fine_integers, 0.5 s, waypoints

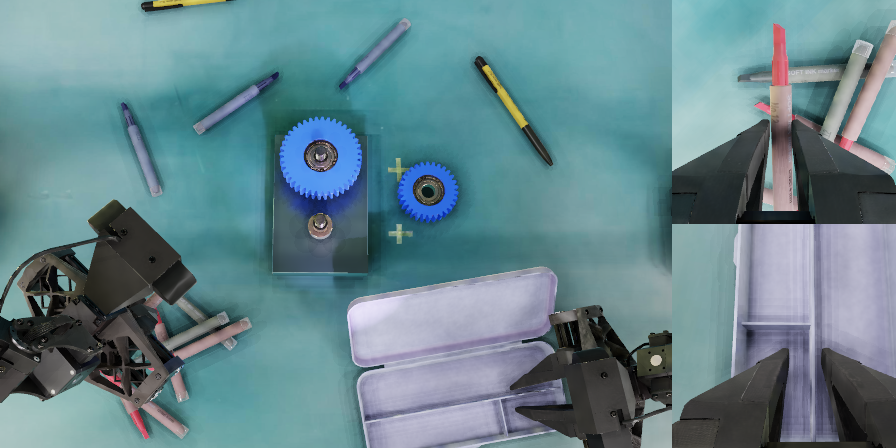R -174 -204 16, -13 67 -73, 98 19 -1, 16. L -91 175 72, 27 -24 -93, -69 -72 -1, 10. Camera -160 5 804, 21 -2 -98, 0 -100 2
-17425,-20449,1638,-15910,-19197,-6141,1630,-9123,17541,7234,27580,-11060,5156,986

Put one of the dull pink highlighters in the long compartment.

-17037,-20498,1346,-16095,-19194,-6141,1591,-17065,1622,9303,25056,-16051,5595,0
